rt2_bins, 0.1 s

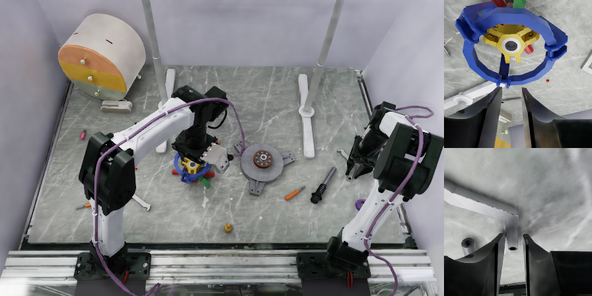R 294 -426 13, -1 1 -100, -45 -89 0, 23. L 297 112 132, -1 1 -100, -83 56 1, 26. Camera -175 42 954, 51 -4 -86, -1 -100 4

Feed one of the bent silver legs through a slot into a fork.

0 128 128 129 128 128 128 255 128 128 128 128 128 128 181
